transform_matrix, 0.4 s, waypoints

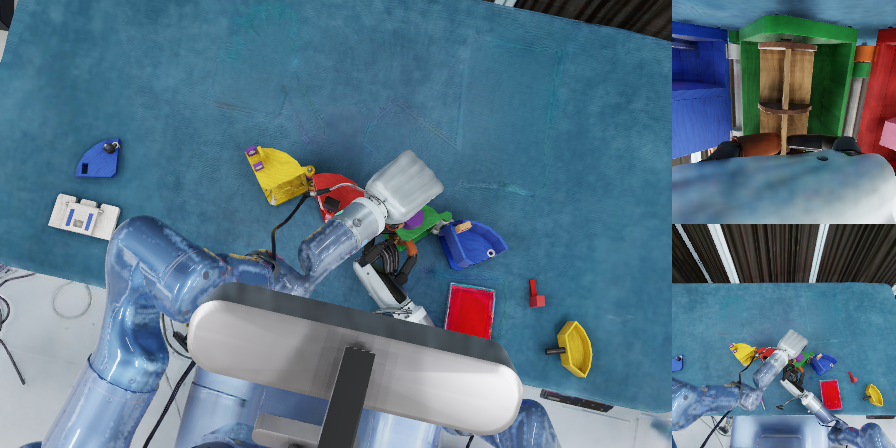R 416 -73 95, 96 -28 -1, 28 96 -5, 3, tips 5 105 99, -7 112 129, -13 79 74, -29 85 66, -47 88 59. L 436 -75 161, -17 -24 -96, 81 -59 0, 41, tips -1 98 118, 14 135 136, 23 76 92, 36 81 76, 55 87 71. Camera 216 -5 1103, 18 4 -98, 23 -97 0
right matrix: -0.019 0.283 0.959 0.416 -0.043 0.958 -0.284 -0.073 -0.999 -0.047 -0.007 0.095; gripper: 0.003; thumb: 0.005 0.105 0.099; index: -0.007 0.112 0.129; middle: -0.013 0.079 0.074; ring: -0.029 0.085 0.066; little: -0.047 0.088 0.059
left matrix: 0.562 0.810 -0.170 0.436 0.775 -0.587 -0.235 -0.075 -0.290 0.000 -0.957 0.161; gripper: 0.041; thumb: -0.001 0.098 0.118; index: 0.014 0.135 0.136; middle: 0.023 0.076 0.092; ring: 0.036 0.081 0.076; little: 0.055 0.087 0.071

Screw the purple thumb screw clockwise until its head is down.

right matrix: -0.021 0.283 0.959 0.416 -0.042 0.958 -0.284 -0.073 -0.999 -0.046 -0.009 0.095; gripper: 0.000; thumb: 0.005 0.105 0.100; index: -0.007 0.113 0.129
left matrix: 0.464 0.883 -0.075 0.426 0.868 -0.470 -0.158 -0.073 -0.175 0.008 -0.985 0.154; gripper: 0.048; middle: 0.023 0.076 0.091
